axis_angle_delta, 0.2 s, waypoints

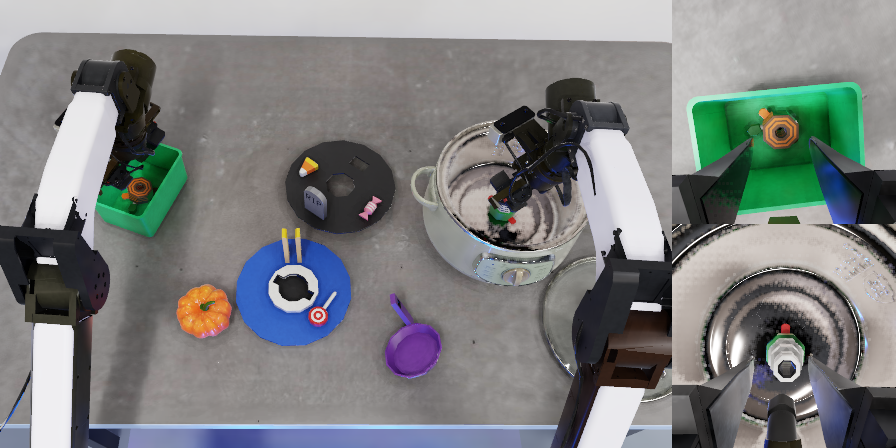R 453 -301 113, 22 17 -96, 55 -83 -2, 44. L 512 298 84, 12 22 -97, 90 -43 2, 47. Camera -39 -15 904, 48 -2 -88, -1 -100 1

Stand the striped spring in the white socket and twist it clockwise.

right position: 0.2 0.1 -0.6; rotation: -0.60 0.32 -0.73 0.3; gripper: 4.4
left gripper: 4.7
